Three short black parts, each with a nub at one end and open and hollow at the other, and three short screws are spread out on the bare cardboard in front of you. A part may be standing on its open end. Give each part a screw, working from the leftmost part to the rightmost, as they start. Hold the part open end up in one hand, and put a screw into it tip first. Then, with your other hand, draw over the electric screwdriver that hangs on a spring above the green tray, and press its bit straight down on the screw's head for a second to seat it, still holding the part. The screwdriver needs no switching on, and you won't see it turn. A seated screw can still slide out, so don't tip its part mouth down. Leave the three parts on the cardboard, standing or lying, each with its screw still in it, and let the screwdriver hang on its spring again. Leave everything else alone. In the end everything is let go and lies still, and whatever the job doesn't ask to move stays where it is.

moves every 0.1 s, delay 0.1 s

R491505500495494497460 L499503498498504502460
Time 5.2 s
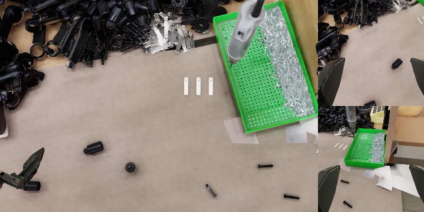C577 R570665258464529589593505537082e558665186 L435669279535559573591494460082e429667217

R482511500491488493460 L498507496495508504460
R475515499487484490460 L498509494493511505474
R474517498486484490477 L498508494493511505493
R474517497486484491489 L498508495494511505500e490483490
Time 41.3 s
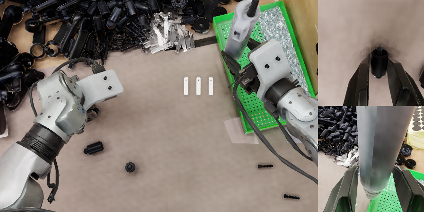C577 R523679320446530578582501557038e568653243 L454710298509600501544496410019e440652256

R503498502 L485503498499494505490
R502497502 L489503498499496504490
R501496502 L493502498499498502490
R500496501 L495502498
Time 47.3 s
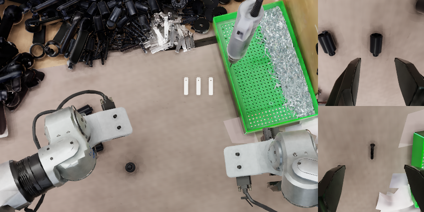C577 R540698271499600500494500600069e571634247 L456699279499600497534498406041e432646251

R503502499 L505496502
R503502499 L504496502
R502502499 L503497501
R502501500 L502498501
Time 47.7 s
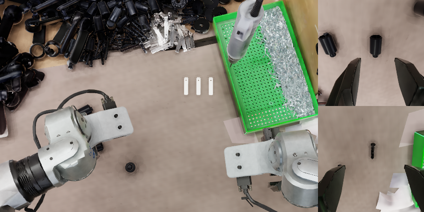C577 R540698270499600500494500600069e571634247 L457698280500600498533498406041e432646251

hold
hold
hold
hold
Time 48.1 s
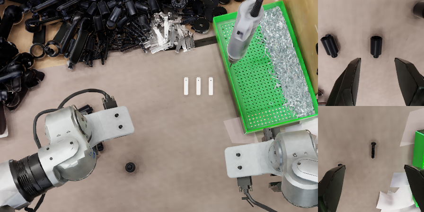C577 R540698270500600500494500600069e571634247 L458698280500600499533499406041e432646251

R498509500500501500460 L499509499500499501500
R497517500500501499460 L499517499500498501500
R496521501500501499470 L499521499
R498518502500501499489 L498518502501497500500
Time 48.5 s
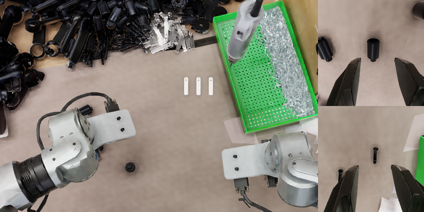C577 R539702270500600499494501600033e570637248 L458702279500600497534497406041e433648251

R499512502 L498512503
R500510502 L499510503
R499510501 L499509503
R499510501 L499509502
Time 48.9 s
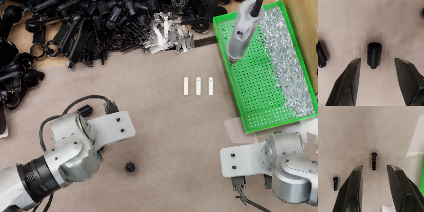C577 R539707270501600499496501600027e568640249 L457706279500600497536497407041e433651250

R499506501 L499506502
R499505501 L499506501
R499506500 L499507501
R499507500 L499508501
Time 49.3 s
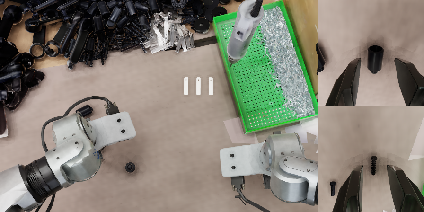C577 R539709270501600499496501600027e568641249 L457708279500600497536498407041e434653250

R499507500 L500507502
R498505500 L500505501
R498503500 L499503501
L499502501
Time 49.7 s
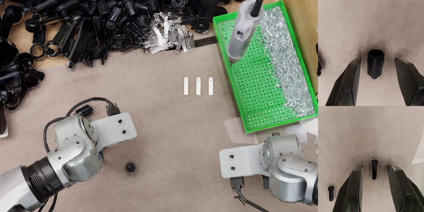C577 R539711270501600499496501600027e568643249 L458710279500600498536498407041e434654249

hold
R498501500
R498501500
R498501500
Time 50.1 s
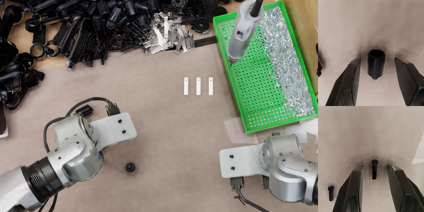C577 R539711270501600499496501600027e568643249 L457710279500600498536498407041e434654249

R498501500
R498501500
R498501500
R498501499
R498501499
R498501500
hold
R498501500501500501473 L500500499499500500460
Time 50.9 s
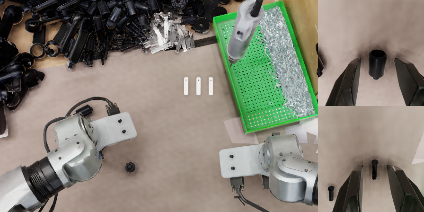C577 R539711270501600499496501600027e568643249 L457710279500600498536499407041e434654249

R498501499500500501473 L500500499499500500460
R499501500501500501486 L500500498499500500472
L500500498499500500481
L500500499499500500481
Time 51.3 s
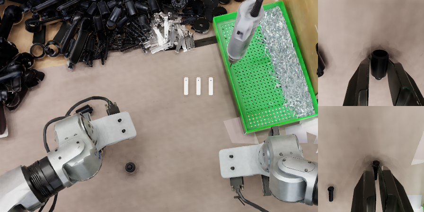C577 R539711270501600499496501600004e568643249 L457710280500600499536499407019e434654249

L500500498499500500481
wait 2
R494485503502503507497 L508486503504500493490
R488469505504506514497 L515472506507499485490
R482464506504508519497 L522468511511499479490
